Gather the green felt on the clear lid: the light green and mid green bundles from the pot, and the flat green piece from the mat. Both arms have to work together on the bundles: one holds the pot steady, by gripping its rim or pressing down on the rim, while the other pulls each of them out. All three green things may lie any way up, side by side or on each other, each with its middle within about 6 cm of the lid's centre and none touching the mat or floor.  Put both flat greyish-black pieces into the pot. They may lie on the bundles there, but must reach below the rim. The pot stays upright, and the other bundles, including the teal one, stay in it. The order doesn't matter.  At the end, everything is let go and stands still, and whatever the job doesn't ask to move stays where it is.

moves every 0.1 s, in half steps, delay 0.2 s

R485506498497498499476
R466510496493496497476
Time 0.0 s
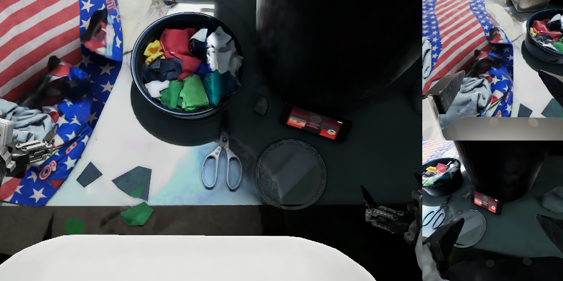C573 R579742304480557580597499524102e606647171 L413744336519560578597500476102e407681188

R445514495491494497483
R434514497490494495495
R429516496490494495500
R427514497491492497500
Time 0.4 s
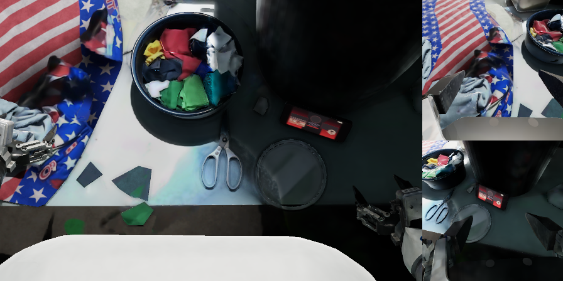C573 R571746302481563575596498527079e606650172 L413744336519560578597500476102e407681188

R426516495491492497500
R429516496490494495500
R427516497489494498500
R425514498489494498500
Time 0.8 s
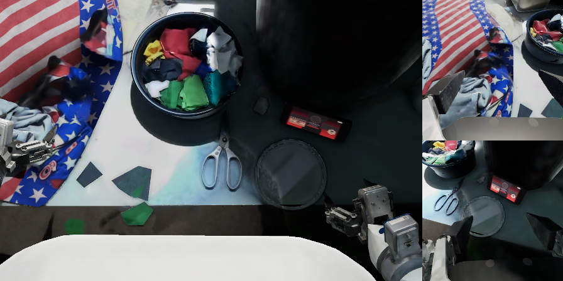C573 R558750300480571568595496532079e605656176 L413744336519560578597500476102e407681188

R430516498490494495500
R425514498491492497500
R427516497491492497500e493544538
R430516498491494497500e492544543
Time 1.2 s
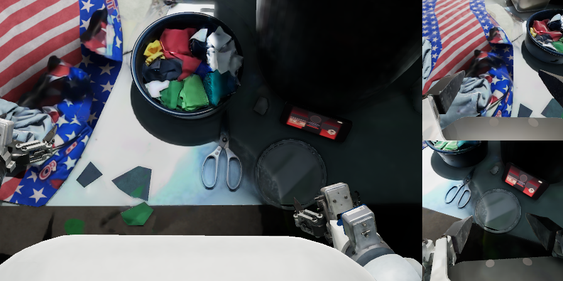C573 R546754299480576561593495536079e602663179 L413744336519560578597500476102e407681188

R427516494488492496500
R426518495488494496500
R430518498491494497500
R430520495490490495500
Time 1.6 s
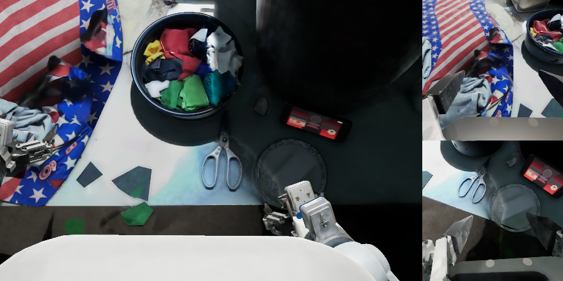C573 R532758297481582554592496540079e600672189 L413744336519560578597500476102e407681188

R430520495488490493500e538522649
R432520498490490492500e514526641
R432520498491490494500
R431520497490490495500
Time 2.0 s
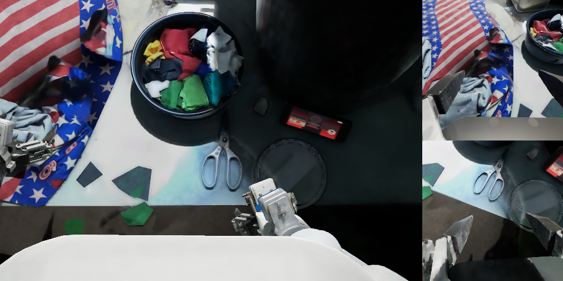C573 R518762295482587545590496543079e607678213 L413744336519560578597500476102e407681188

R431520497488492493500e469526610
R435520502490492492500e461524606
R433520500491492494500
R437522498490492495500
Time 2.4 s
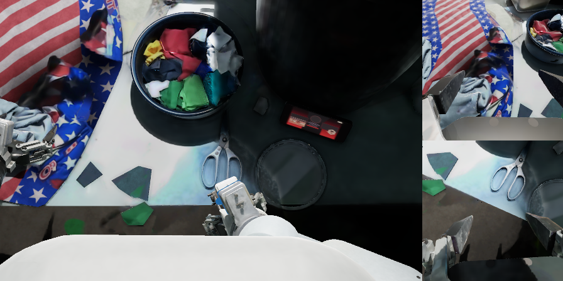C573 R505767293484592536588496548079e601684235 L413744336519560578597500476102e407681188

R436522496490492495500e444514583
R439522501490494492500e439510582
R438522499490494492500
R436522501491494494500
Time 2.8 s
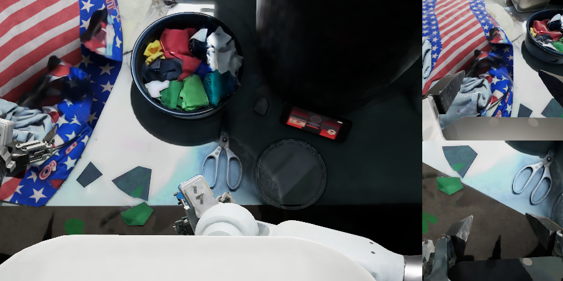C573 R491771291486595527585498553079e590688250 L413744336519560578597500476102e407681188

R440526498490494495500e433502562
R442528502491494494500e432496565
R444530510493496493500
R442534506492496495500
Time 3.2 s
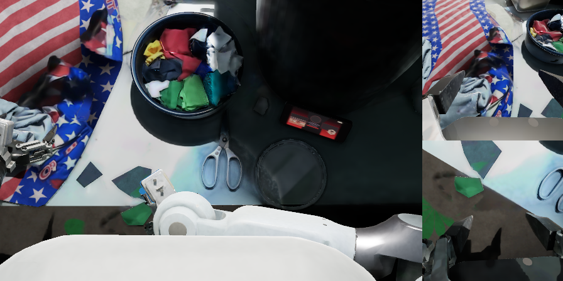C573 R476776290489598518582499557079e574690263 L413744336519560578597500476102e407681188

R449534506495498496500e439492542
R461532506e449484547
R472526511500498496500
R488516508
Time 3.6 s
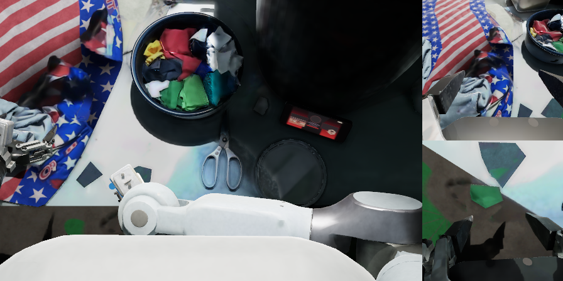C573 R465782290490599514581500558079e562690270 L413744336519560578597500476102e407681188

R489512505
R485514503e479476542
R482514505e476470551
R491510515
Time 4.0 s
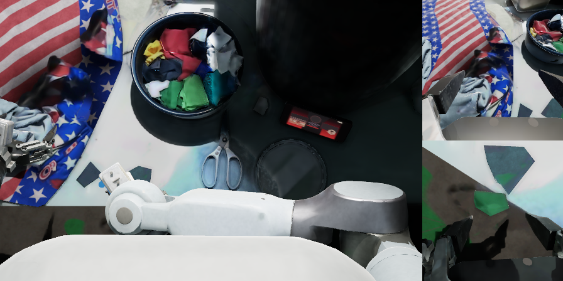C573 R462784290491599513581500558079e557688274 L413744336519560578597500476102e407681188

R494510509
R489510502e483482525
R488510503e480478532
R492508510
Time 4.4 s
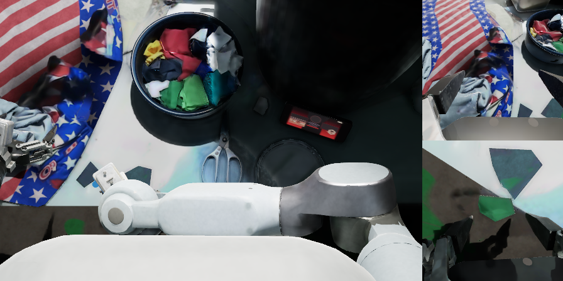C573 R459787291491599512581500558079e552684280 L413744336519560578597500476102e407681188

R497506507
hold
hold
hold
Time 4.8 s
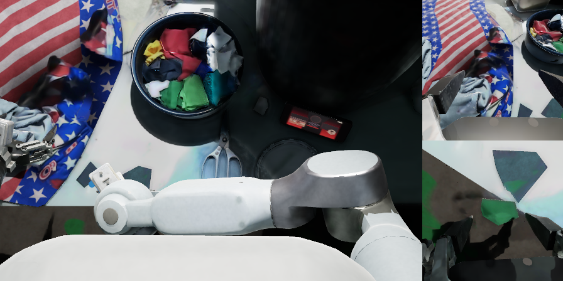C573 R458788292492599513581499559079e550682283 L413744336519560578597500476102e407681188

hold
R501516502
R503532501
R507534500
R505528497
R501518497e489496505
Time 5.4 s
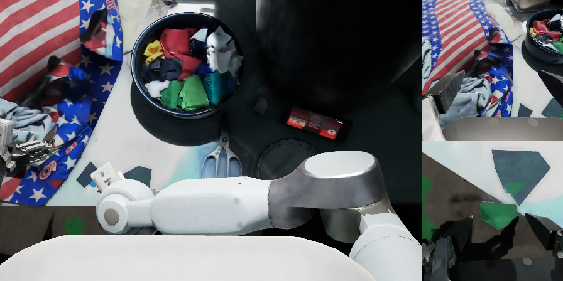C573 R458791293491599514581499559079e549683283 L413744336519560578597500476102e407681188

R500512496e492498503
R501504502
R501502502
hold
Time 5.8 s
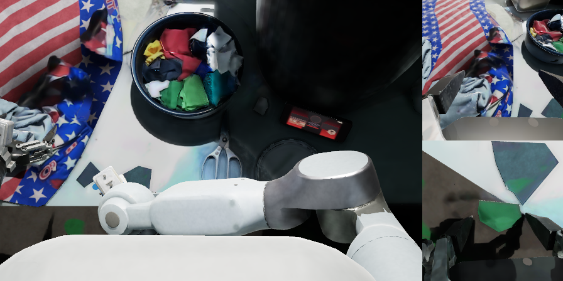C573 R458795292492599513581499559079e548683283 L413744336519560578597500476102e407681188

hold
R501502497500502500460
R501502497499502498460
R504504502499500498460
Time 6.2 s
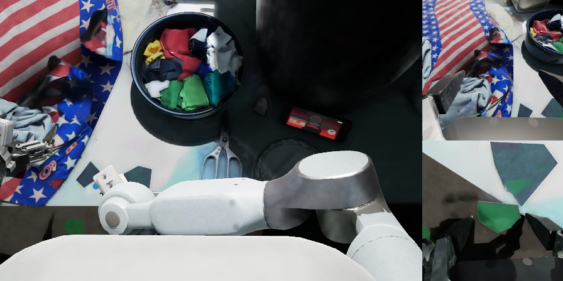C573 R457795292491599513581499559074e548683282 L413744336519560578597500476102e407681188

R508506502499500498460e502498503
R508504502502502499460
R508504502502502499460
R508480502
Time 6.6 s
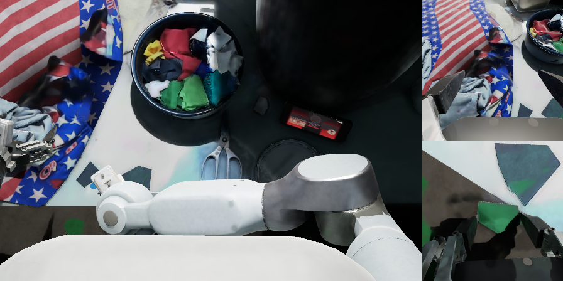C573 R457794292491599513581500559063e547683282 L413744336519560578597500476102e407681188

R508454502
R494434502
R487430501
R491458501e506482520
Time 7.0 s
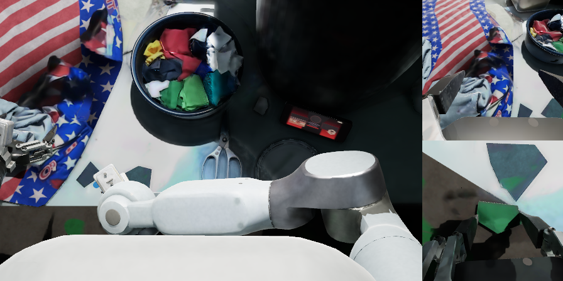C573 R459788292493599513582498558063e550682283 L413744336519560578597500476102e407681188

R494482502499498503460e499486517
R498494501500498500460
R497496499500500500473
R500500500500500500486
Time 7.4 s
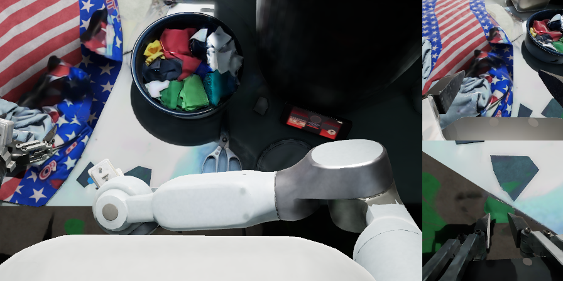C573 R458783292492599513581499558015e551680286 L413744336519560578597500476102e407681188

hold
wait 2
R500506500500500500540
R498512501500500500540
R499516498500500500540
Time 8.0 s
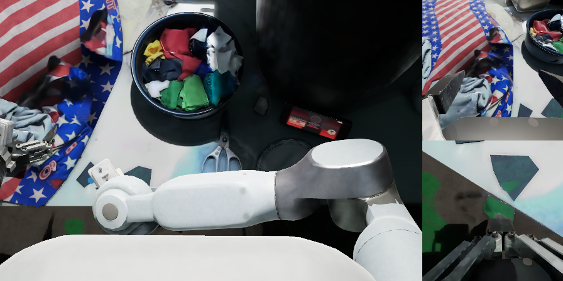C573 R458783292492599513581499558008e551680286 L413744336519560578597500476102e407681188

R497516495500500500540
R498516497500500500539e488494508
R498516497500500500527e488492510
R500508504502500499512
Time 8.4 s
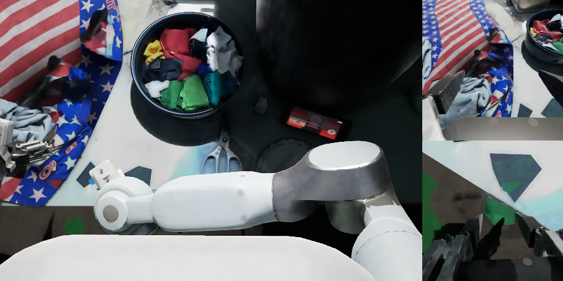C573 R458786292492599513581499558065e550680286 L413744336519560578597500476102e407681188

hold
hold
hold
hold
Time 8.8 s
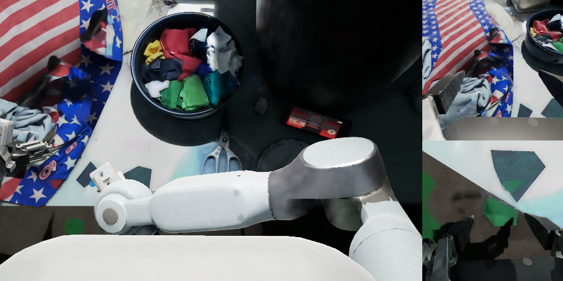C573 R458788292492599513581499558077e549680286 L413744336519560578597500476102e407681188

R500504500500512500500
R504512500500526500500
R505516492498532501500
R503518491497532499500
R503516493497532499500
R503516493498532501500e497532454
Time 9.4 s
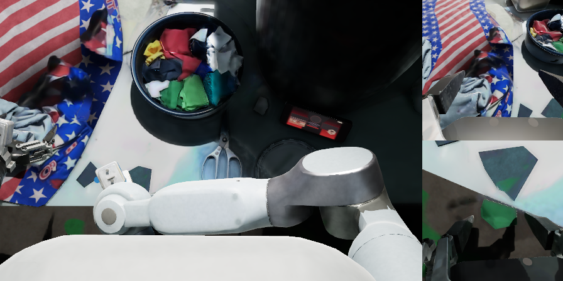C573 R459790293495599515592498540077e548683282 L413744336519560578597500476102e407681188

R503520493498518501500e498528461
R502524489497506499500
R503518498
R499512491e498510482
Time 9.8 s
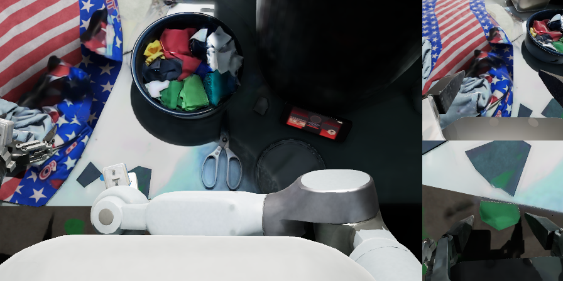C573 R459793293497599516596499528077e547687276 L413744336519560578597500476102e407681188

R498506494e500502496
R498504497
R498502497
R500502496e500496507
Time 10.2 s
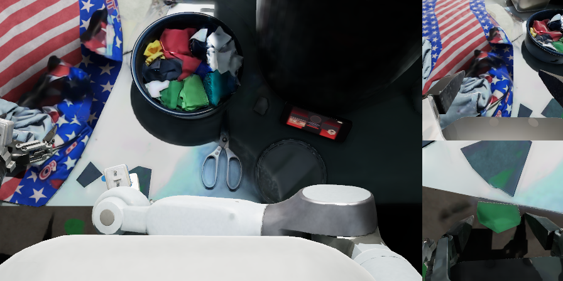C573 R459795293497599515596498527077e547690272 L413744336519560578597500476102e407681188

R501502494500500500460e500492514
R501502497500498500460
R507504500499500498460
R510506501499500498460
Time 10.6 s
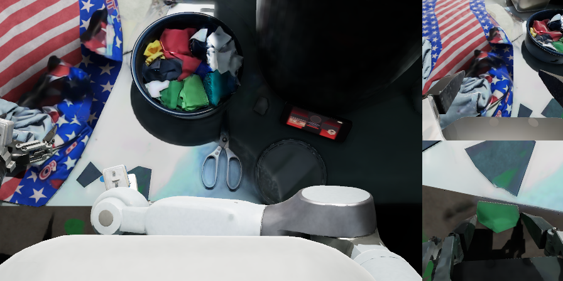C573 R457794292496599515596500527065e547690272 L413744336519560578597500476102e407681188

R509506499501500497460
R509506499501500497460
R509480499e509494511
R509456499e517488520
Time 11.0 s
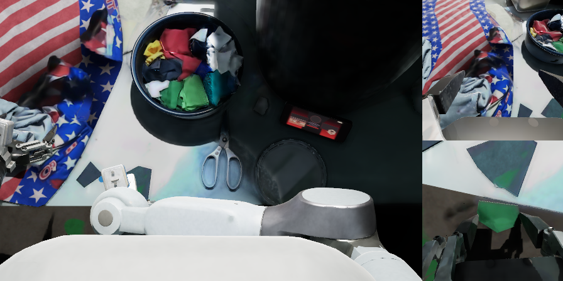C573 R457794292496599515596499528063e547690271 L413744336519560578597500476102e407681188

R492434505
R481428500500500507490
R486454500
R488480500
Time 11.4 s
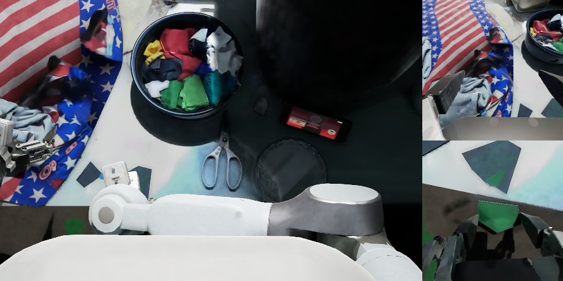C573 R460785292498599515596498527063e550690272 L413744336519560578597500476102e407681188

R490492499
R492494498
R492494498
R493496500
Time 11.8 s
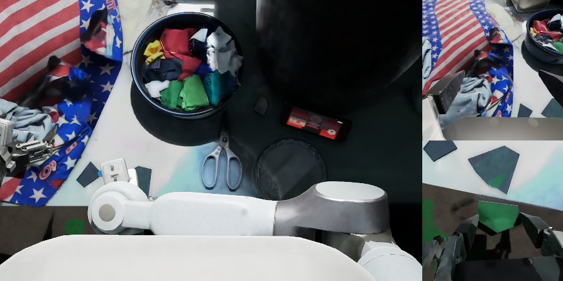C573 R460783292497599515596498527063e551689273 L413744336519560578597500476102e407681188

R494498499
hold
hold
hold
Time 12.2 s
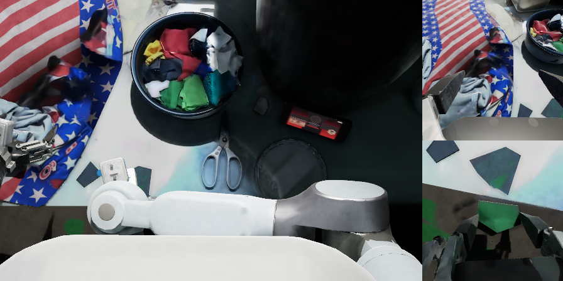C573 R459783292497599515596499527063e552689273 L413744336519560578597500476102e407682189

hold
R515500505 L510504512497500499460
R531500508 L521508525493500497460
R554502518 L533510541491502497460
R561500520 L539512546488502496469
R565500523 L542510551488502496481
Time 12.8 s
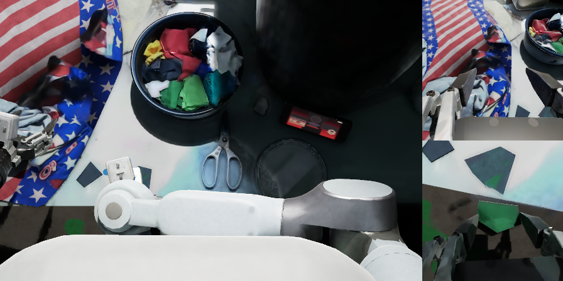C573 R464783293496599515596499527063e557688274 L417746340521564574597497475060e406684194

R564500518 L543512553487502494491e485520574
R564500518 L542512554487502494500e485516576
R565500520e554476513 L541514552488502496500
R563500521e554474513 L542514551488502496500
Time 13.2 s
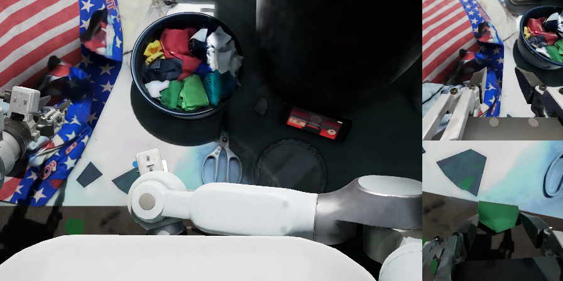C573 R476783297497599515596499527063e567686275 L425749349524569568596492475042e404688206

R565500523 L542514551488502496500e397452599
R565500520 L536520548486504500500
R567500519 L544522546485504498500
R565500520 L540518548486502497500e463464605
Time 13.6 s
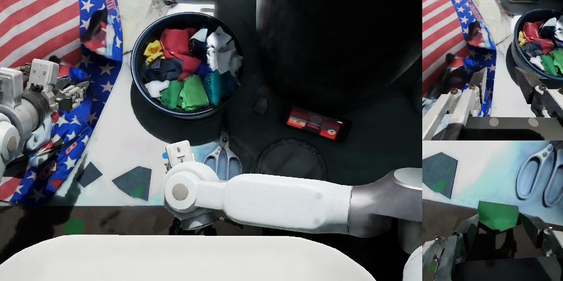C573 R489783301496599515596500527063e578682276 L433751359527574562596485476042e393684224

R566500522 L534516549487502499500e473464605
R565500523 L534518549486504500500
R567500523e545466504 L536518553487502499500
R565500523e545464507 L533520552487500499500
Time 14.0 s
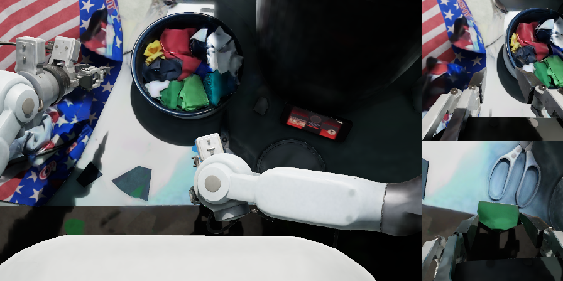C573 R502784304496599514596500527063e588677275 L443755368531579553595479476042e387678244

R569500522 L537526547489502498500e518474591
R567500519 L529534545493502500500
R568502521 L527542542493500500500
R568504521 L517530522
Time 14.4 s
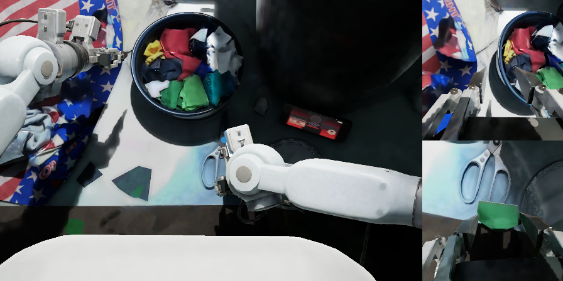C573 R516784308496599515596500527063e598670275 L451760379533583546594475477042e390674263

R570504520 L500510507e492476524
R545504514e518472510 L496502500e477468520
R538512511e510476515 L491502501
R536516512
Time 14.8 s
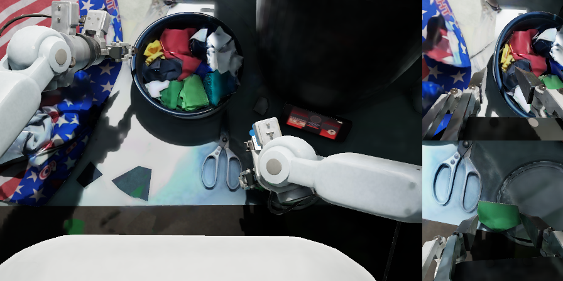C573 R527784311496599515596500527063e605665273 L454764382534583544594473479042e393673269

R547520515
R530512509 Le483470518
R522514505 Le481466522
R518518505e497490514 L489500502
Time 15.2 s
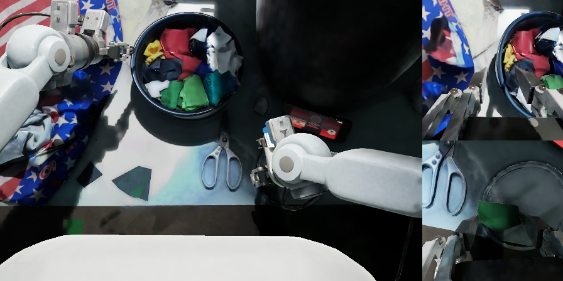C573 R532787313496599515596500527063e606662275 L454764382534583544594473478042e392671270

R521520503e496490517
R516516506
R513514506 Le487470520
R513514506 Le485466521
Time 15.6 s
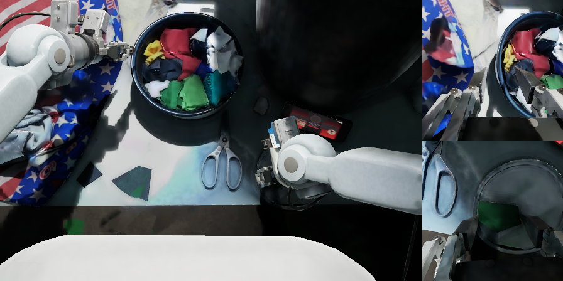C573 R535790314496599515596500527063e606661276 L454764382533584544594474478042e390667272

R514514503 L494498502
R512512500
R508508497499500498515e496492512
R506504498499500498515e495490515 Le492474517
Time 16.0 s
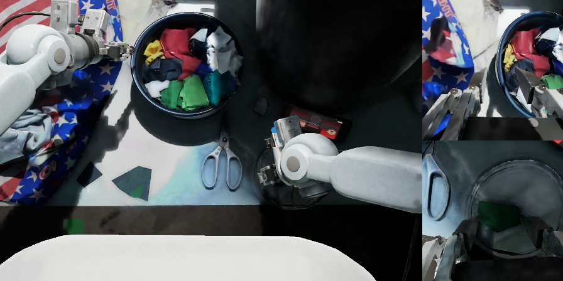C573 R537792315496599515596500527063e606661276 L453764382533584544594474478042e389664275

R505500504502498499513 Le492476517
R505502504502500499505 L497500502
R504502500
R504502500
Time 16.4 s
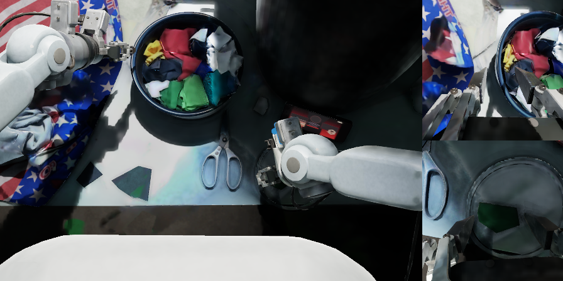C573 R537793315496599515596500527076e605660278 L453764382533584544594474478042e388662276

hold
hold
hold
hold
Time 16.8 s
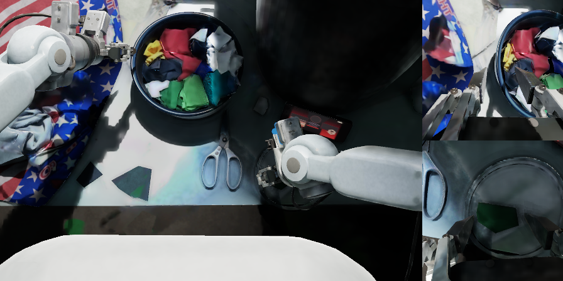C573 R537793315497599515596499527076e605660278 L454764382533584544594474478042e388661276

hold
R489478509 L505518511
R479456518504500502500 L510538520
R465438530508500505500 L516540518
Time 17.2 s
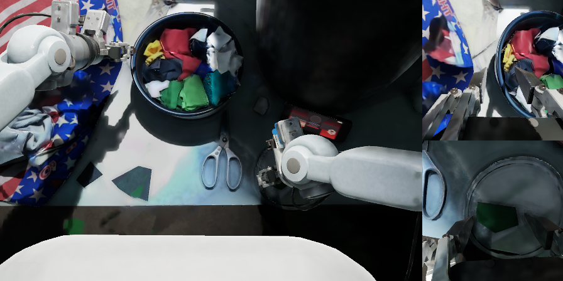C573 R538793315497599515596499527076e605659278 L454764382533583544594474478042e389662277

R465434530508500502500 L511532514
R462436527508500502500 L509524513
R462436527508500505500 L509520511e518496521
R463436528508500505500 L508518509e516494521
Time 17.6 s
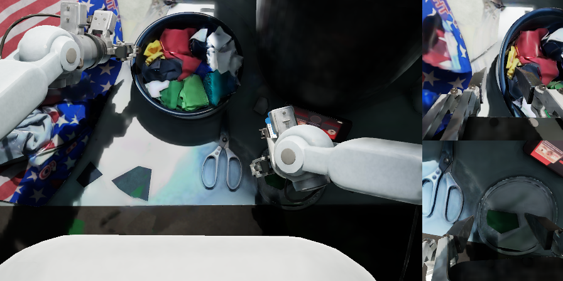C573 R531780320497598520597498526076e606656280 L456772386533584544594474478042e395664281

R466440529507500503500 L507514507
R457448533507498503477 L509512503
R448452538507498503477 L508508502
R457462533504500502483 L506504501
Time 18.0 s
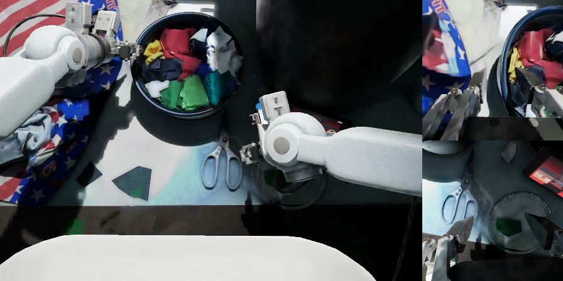C573 R525770325495597524597498526070e606654282 L457775388533584544594474479042e397664284

R456474535504500502495 L506502501500502500460
R449484542 L507500500500502500460e502490511
R463488531 L507500500500502500472e499488510
R468494535 L500500500501502502490
